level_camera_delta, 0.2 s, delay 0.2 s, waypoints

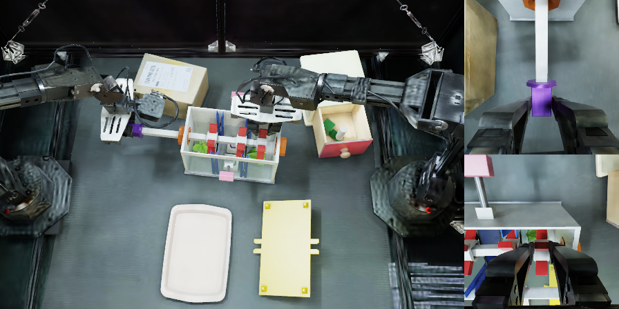R 76 938 435, 1 100 0, 99 -1 -12, 18. L -238 956 451, 17 99 -1, -11 0 -99, 24. Camera 1066, 0 93 37, 100 0 0

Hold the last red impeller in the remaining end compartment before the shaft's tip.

R499500499500500501482 L500502501499500499476
